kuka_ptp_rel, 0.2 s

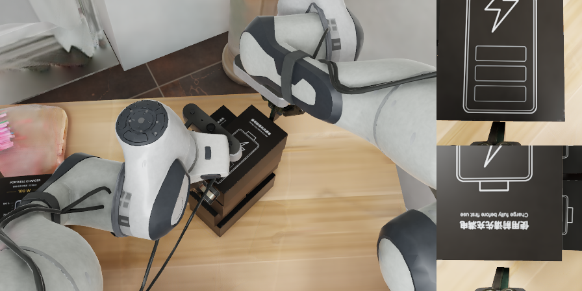R joints 17 18 -1 -103 8 116 -122, 573 -108 227, -13 10 -99, 71 70 -2, 0. L joints 1 -15 -33 -147 -21 146 30, 418 47 227, 16 -18 -97, -71 -70 2, 0. Camera 6 18 1166, 47 -1 -88, -2 -100 0

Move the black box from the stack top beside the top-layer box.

R: PTP_REL {A1 0.22, A2 -0.60, A3 0.93, A4 -0.85, A5 0.13, A6 -0.06, A7 0.45}
R: GRIP(0.0)
L: PTP_REL {A1 0.02, A2 1.40, A3 -0.32, A4 1.55, A5 0.74, A6 0.68, A7 -0.89}
L: GRIP(0.4)
